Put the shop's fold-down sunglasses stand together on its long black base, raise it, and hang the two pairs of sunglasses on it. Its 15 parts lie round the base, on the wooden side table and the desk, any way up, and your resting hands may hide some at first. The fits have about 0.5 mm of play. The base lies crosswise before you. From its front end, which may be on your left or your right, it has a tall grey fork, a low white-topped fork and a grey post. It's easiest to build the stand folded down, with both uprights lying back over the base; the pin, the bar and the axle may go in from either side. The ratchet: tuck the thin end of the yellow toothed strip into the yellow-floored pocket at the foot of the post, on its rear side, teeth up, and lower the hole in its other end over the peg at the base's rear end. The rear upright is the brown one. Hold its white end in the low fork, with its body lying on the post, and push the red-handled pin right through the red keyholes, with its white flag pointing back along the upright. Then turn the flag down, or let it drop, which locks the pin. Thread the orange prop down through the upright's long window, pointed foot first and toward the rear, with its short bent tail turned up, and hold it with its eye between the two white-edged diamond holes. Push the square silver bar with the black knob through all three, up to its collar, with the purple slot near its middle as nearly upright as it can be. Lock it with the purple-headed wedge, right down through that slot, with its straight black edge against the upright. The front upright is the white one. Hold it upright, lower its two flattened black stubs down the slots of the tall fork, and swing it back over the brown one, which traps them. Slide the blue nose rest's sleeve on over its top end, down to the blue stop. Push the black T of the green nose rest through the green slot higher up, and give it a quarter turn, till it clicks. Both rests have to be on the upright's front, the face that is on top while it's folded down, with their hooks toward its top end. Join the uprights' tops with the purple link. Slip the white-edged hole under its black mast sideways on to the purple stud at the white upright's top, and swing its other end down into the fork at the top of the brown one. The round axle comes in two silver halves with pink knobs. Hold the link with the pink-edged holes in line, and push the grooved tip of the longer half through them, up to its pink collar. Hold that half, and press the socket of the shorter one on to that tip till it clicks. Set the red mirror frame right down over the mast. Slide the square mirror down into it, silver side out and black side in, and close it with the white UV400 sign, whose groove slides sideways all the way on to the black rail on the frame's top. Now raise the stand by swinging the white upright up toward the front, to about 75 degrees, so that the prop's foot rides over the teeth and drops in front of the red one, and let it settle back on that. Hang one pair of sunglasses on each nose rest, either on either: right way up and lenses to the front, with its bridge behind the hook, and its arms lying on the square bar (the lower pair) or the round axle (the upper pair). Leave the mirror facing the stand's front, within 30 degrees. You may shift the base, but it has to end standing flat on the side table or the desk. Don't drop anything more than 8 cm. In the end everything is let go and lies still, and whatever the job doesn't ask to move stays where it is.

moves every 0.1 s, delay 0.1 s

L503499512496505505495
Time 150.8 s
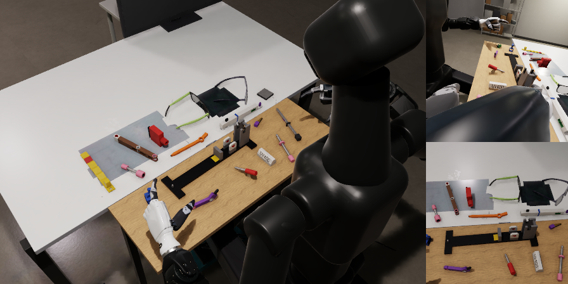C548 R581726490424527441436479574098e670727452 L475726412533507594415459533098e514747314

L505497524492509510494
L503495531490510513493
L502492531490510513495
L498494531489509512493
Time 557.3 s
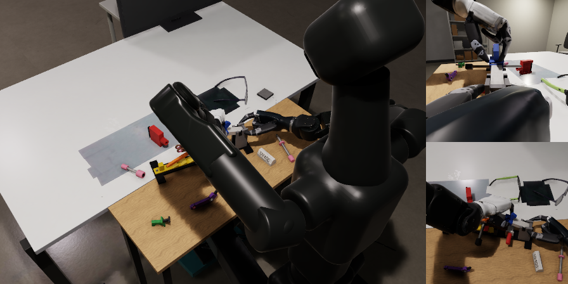C548 R524747487409499459459497591036e634723481 L512739480531591525487478597020e480654415

L496500501
L496501501
L496500502
L496500502
L496500502
L496501501
L497501500
L497501500
L497501500
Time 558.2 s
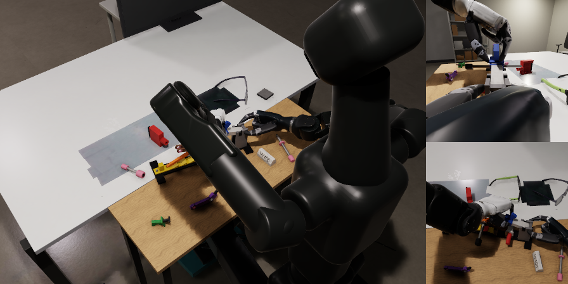C548 R524747487409499459459497591036e634723481 L512739480530592526487477597020e480654416

L497501500
L498501500
L498501500
L498501500
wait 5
L499500500500500500521
L499500500500500500521
L499500500500500500515
L503499500500501499505
L504499500
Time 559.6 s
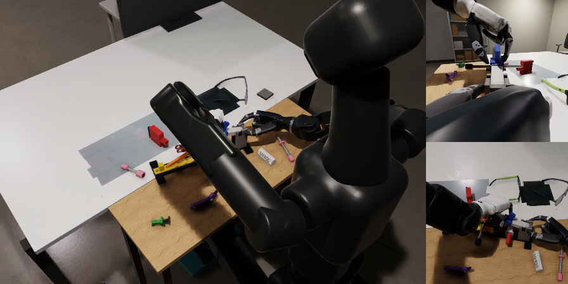C548 R524747487409499459459497591036e634723481 L510739480529592526486477596029e480654416

L504499500
L504499499
L504499499
L503499500
L502499500
L502499500
L502499500
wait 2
L501492499
L500486497
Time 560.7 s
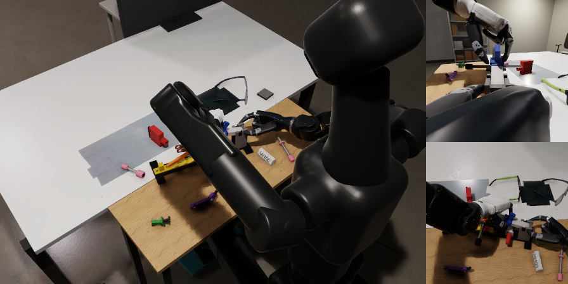C548 R524747487409499459459497591036e634723481 L511739479530592525487478597030e480652415

L497481497
L493478499502499499500
L495484501
L496491502e502492498
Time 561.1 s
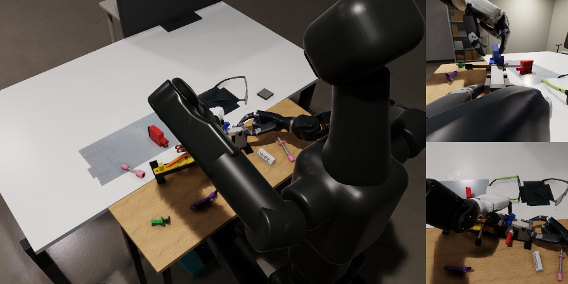C548 R524747487409499459459497591036e634723481 L510734478530592525487478597030e480649413

L498495502
L498497502
L499498502
L500498502
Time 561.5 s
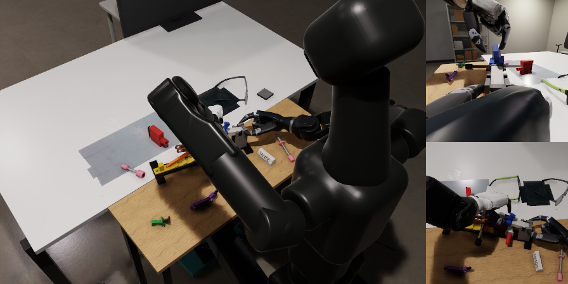C548 R524747487409499459459497591036e634723481 L510733478531592525486478597030e480648413

L500498502
hold
hold
hold
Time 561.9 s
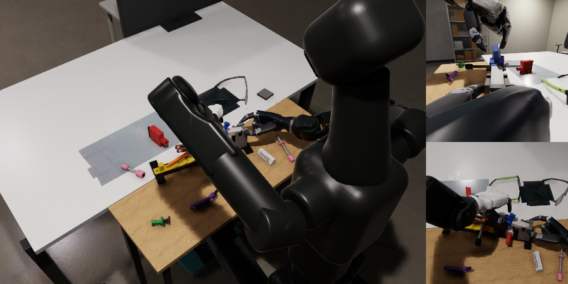C548 R524747487409499459459497591036e634723481 L510733478531592526486478596030e480648413

L500500500500500500496
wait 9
L501501500e500500500
L505503498499502499500e499502501
L511506495498504498500e498505501
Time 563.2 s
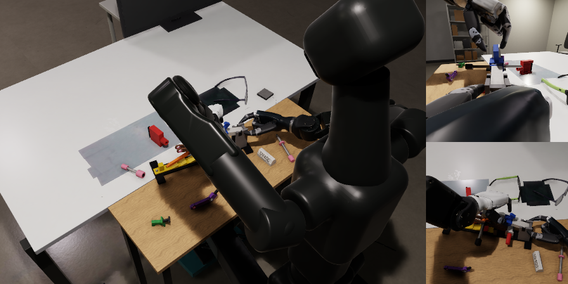C548 R524747487409499459459497591036e634723481 L510733478531592525487478597030e480648413

L517508492498507497500e497508501
L524511489497509496500e495512501
L532515483495512494500e494516501
L541519475493515492500e492520501
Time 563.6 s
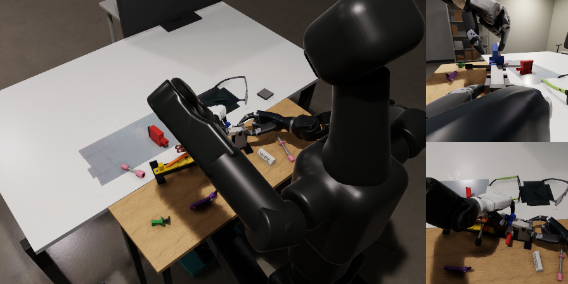C548 R524747487409499459459497591036e634723481 L513734479533591525493476597030e479651413

L551523465491518490500e492524502
L561526456489521489500e492527503
R499500502 L564526451488523489500e492531503
R500500502 L544514469496518492500e491530500
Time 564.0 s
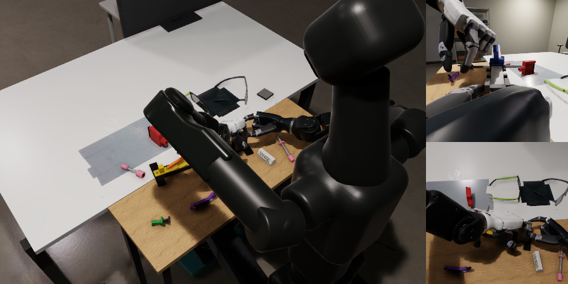C548 R524747485409498458458498591036e634723481 L535742464548588503520486597030e475661413

R500500502 L542509469498519491500e490531498
R500500502 L541508465498519492500e490533496
R500500502 L538507464499519492500e490535495
L536504464501520492500e491536493
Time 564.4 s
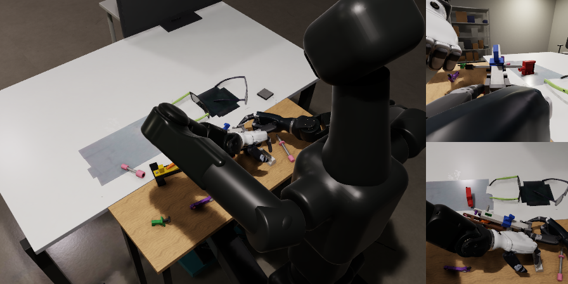C548 R524747485409498458458498591036e634723481 L551744451554583488546483587030e473673413

L532503464503519493500e491538492
L529502465505518494500e492540490
L526501466506518494500e493541488
L522501470508516495500e494542486
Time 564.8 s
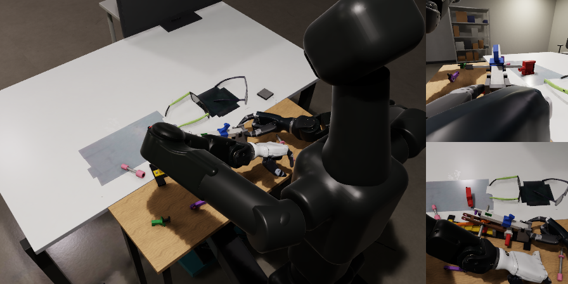C548 R524747485409498458458498591036e634723481 L562744438555581480565474571030e471685410

L517502474510514496500e494542483
L514503477512513497500e496543481
L509505483513510499500e497542479
L506506489515507500500e498542477
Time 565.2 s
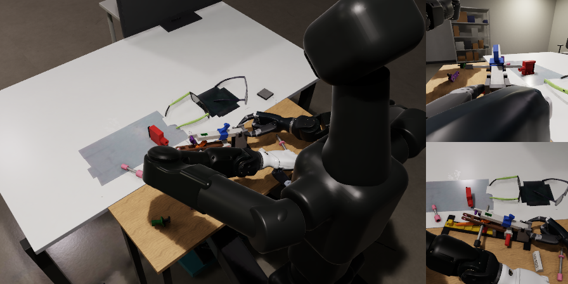C548 R524747485409498458458498591036e634723481 L568746429551585486579460547030e470702403

L503507495516504502500e500542474
L499508500516501503500e501541473
L495508505517498504500e503539471
L489510510517495506500e504538469
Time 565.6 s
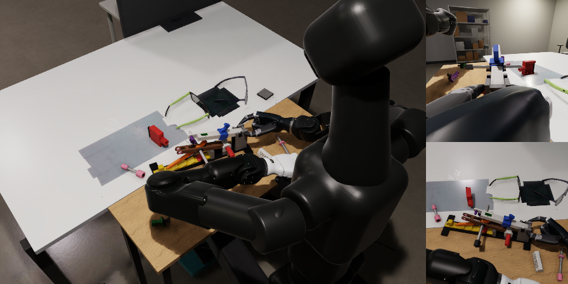C548 R524747485409498458458498591036e634723481 L568749430545589504583456533030e471715396

L484510515516492507500e506537468
L479510519515488509500e507535467
L473510520514485510500e509533466
L467510520513483510500e510531464
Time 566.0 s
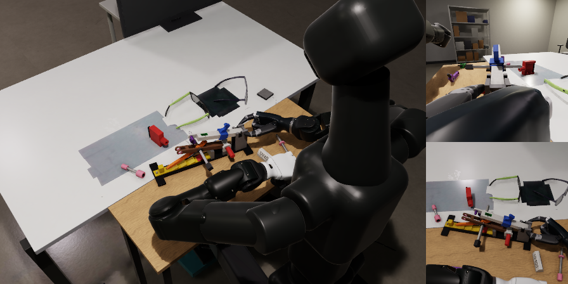C548 R524747485409498458458498591036e634723481 L559753440527590535585461535030e475729384

L460510520512481511500e511529464
L453510518510478513500e512526463
L447510513508476513500e513524464
L443509508507476513500e513522463
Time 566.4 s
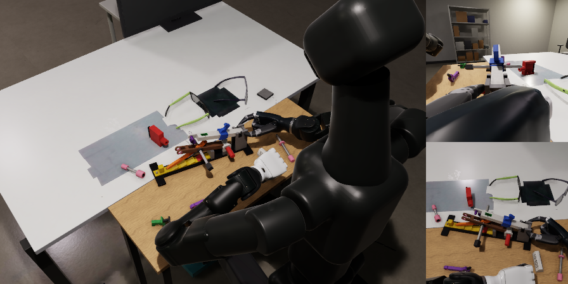C548 R524747485409498458458498591036e634723481 L540755448496584553579469553030e479739372

L439508502505475513500e514519463
L435508496503473513500e514517465
L434507490502473513500e514515465
L435507483501474513500e514513466
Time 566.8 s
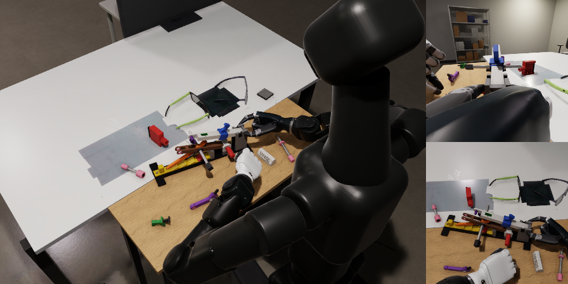C548 R524747485409498458458498591036e634723481 L515757449461576551560479577030e485745360

L437506476500474512500e514511467
L439505471499475511500e514509468
L443503467498476511500e513507470
L447502464498477511500e512505473
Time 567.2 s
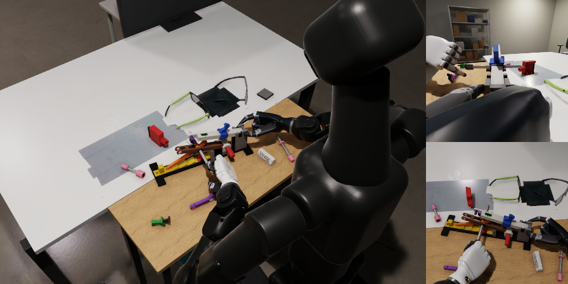C548 R524747485409498458458498591036e634723481 L492757439434567534534486593030e491749350

L453500463498478510500e511504475
L458500462497480508500e510503477
L463499464497482508500e509502479
L469498467497485507500e508501482
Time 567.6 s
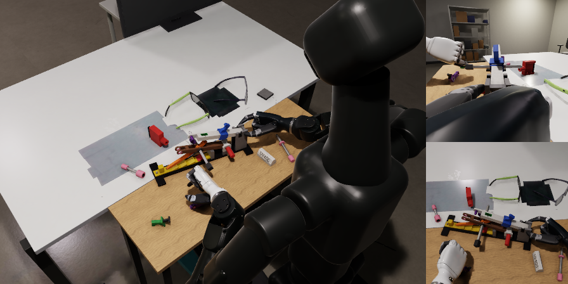C548 R524747485409498458458498591036e634723481 L477756427421560514511492599030e495751343

L475499470497487506500e507501484
L479498474498489505500e505500487
L485498480498492504500e503499490
L490498487499495503500e501499493
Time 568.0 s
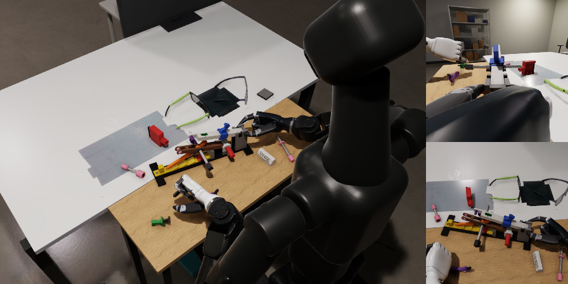C548 R524747485409498458458498591036e634723481 L471755420417556503500494600030e497751340

L493499493499498502500e500499495
L495499495
L496498496
L497499497
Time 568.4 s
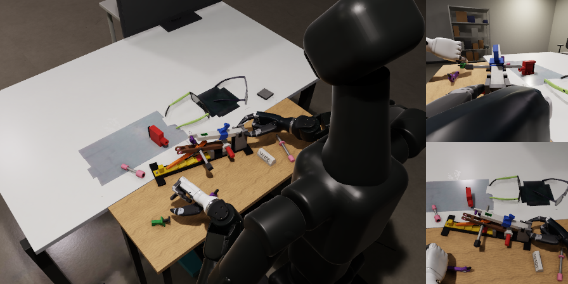C548 R524747485409498458458498591036e634723481 L470755418417555502498495600030e497751339

L496499497
L496499497
L497499498
L498499499
hold
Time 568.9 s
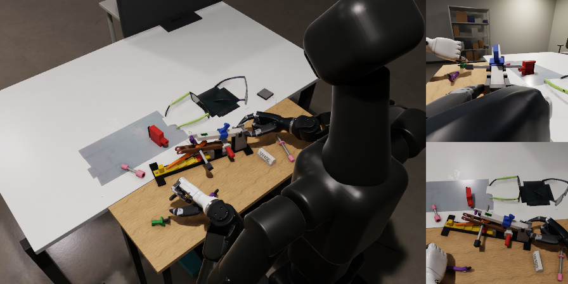C548 R524747485409498458458498591036e634723481 L470755418416554501498495600030e498751338

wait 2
L496504490499496501500e504501494
L488513472496490501500e510500484
L488517467495489501500e511500480
L493513478496493500500e507500487
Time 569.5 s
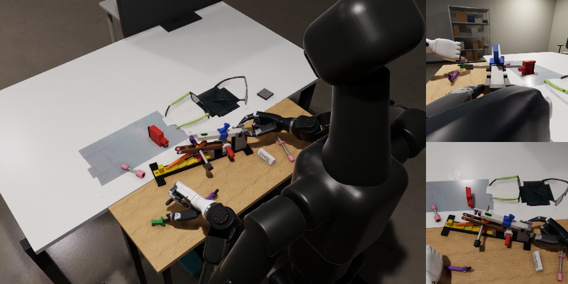C548 R524747485409498458458498591036e634723481 L466758410415552491488498599030e499751335

L500507492498498499500
L501502498
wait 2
L496505500
L493509500
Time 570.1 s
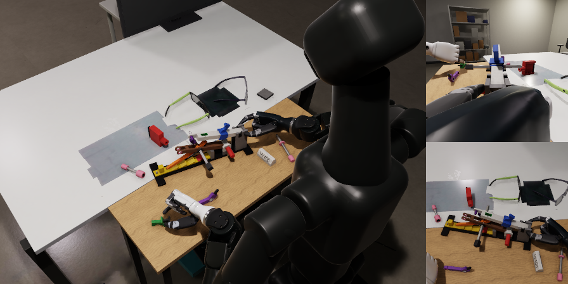C548 R524747485409498458458498591036e634723481 L465760408415552489486498599030e500751332

L492509499
L495507498
L496505499
L496506499
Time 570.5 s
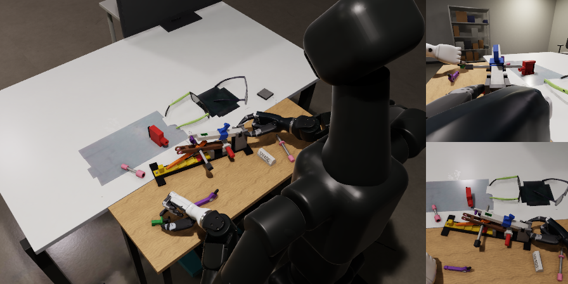C548 R524747485409498458458498591036e634723481 L463762408415552489486499599030e500750331

L495506499
L495507498
L495506499
L497504499
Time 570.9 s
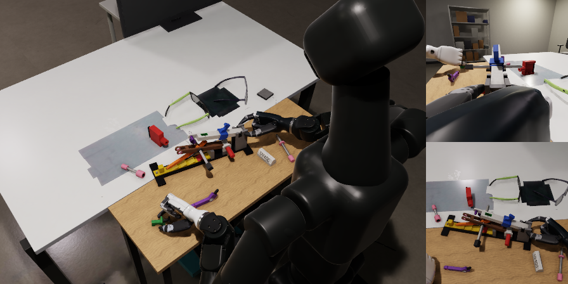C548 R524747485409498458458498591036e634723481 L461764408415552489486499599030e499750330

hold
hold
hold
L500501500500500500472
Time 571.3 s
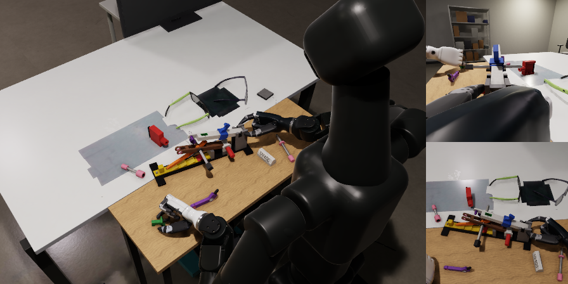C548 R524747485409498458458498591036e634723481 L461764408415552489486499599030e499749330

L500500500500500500472
L500500500500500500493
L500500500500500500493
L501500500500500500493
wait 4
L500480500
L500459501
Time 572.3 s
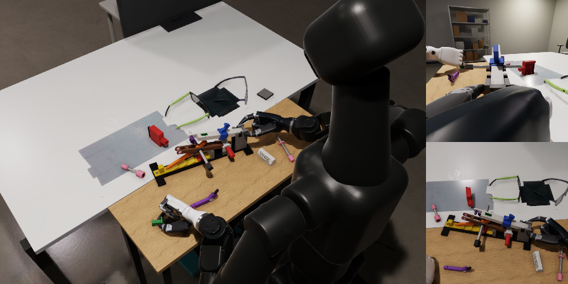C548 R524747485409498458458498591036e634723481 L462762406416553487486502599011e498749331

L498464504
L496480505503501502493
L498497501
hold
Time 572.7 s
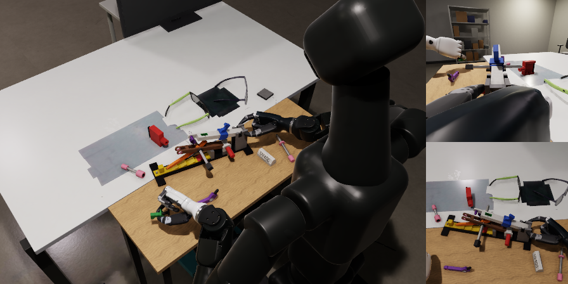C548 R524747485409498458458498591036e634723481 L461755408416553489486499599011e495749333

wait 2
L500497504501501501493e498500502
L501491515502505503493e492498506
L504482530504511506493e484495513
L507472545506518509493e475491519
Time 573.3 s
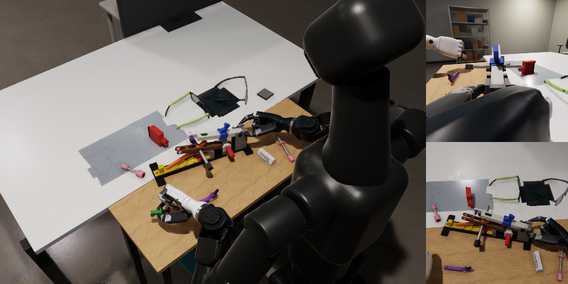C548 R524747485409498458458498591036e634723481 L462752413414550496493497600011e492747336

L511462555508522512493e468486525
L516453562509526515493e462480531
L524446566509529518493e458473536
L532442564509532521494e455466538
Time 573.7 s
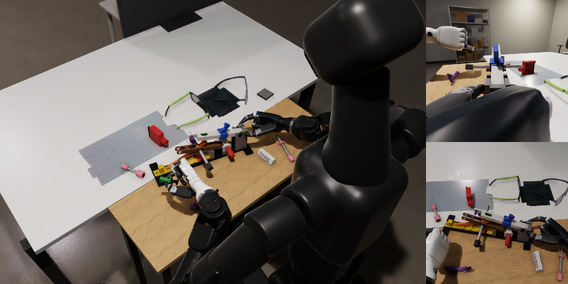C548 R524747485409498458458498591036e634723481 L471734439412530538536488593011e477738347

L539441560508534524494e454458539
L544443552506534526494e455449539
L547448542504534527494e458442537
L547454532503534529494e462436533
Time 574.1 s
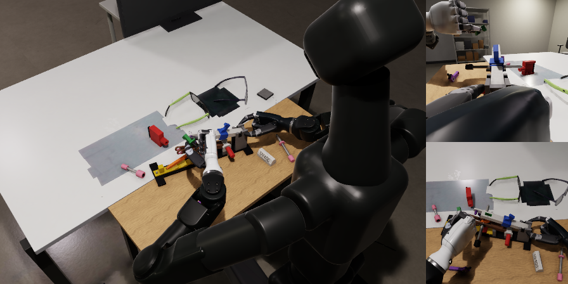C548 R524747485409498458458498591036e634723481 L488718456432505573573499568011e464723359

L542462523501532530494e467431528
L534470514499528531494e473428523
L526477506497525531494e479427517
L518484500495523530494e484427511
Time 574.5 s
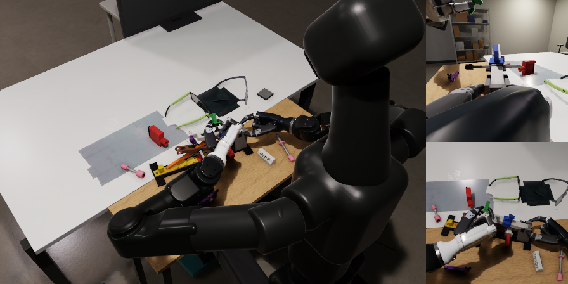C548 R524747485409498458458498591036e634723481 L505709461475489596588538527011e453696367

L507487496495520529494e489429504
L498490492494516528494e494433499
L490491490494512525494e498439494
L486491489494509522494e501446491
